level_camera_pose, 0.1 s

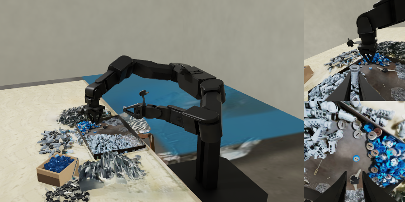R -303 739 1696, 2 100 -2, -80 3 60, 26. L -130 632 1601, -98 2 22, 21 20 96, 11. Base. Camera 802, 0 34 94, 100 0 0
R424685674502600498420503560026 L468658650402502522521520596011 B500500500

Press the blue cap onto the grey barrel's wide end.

R424686674502600498420502560027 L468658650402502521521520596000
